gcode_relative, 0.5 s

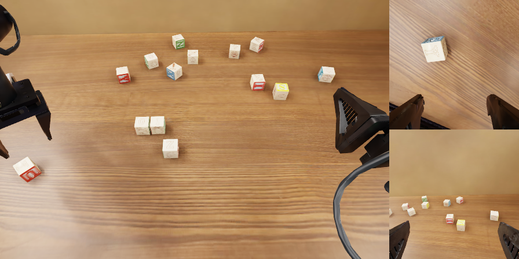R 243 -236 210, 99 13 1, 13 -99 -9, 91. L 258 292 104, -12 0 -99, 58 -81 -7, 61. Camera 10 9 442, 62 -1 -79, -2 -100 -1

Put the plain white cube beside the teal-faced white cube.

T2 G91 G1 X-10.4 Y31.2 Z-27.9 A-2.7 B4.4 C7.6 S61.6
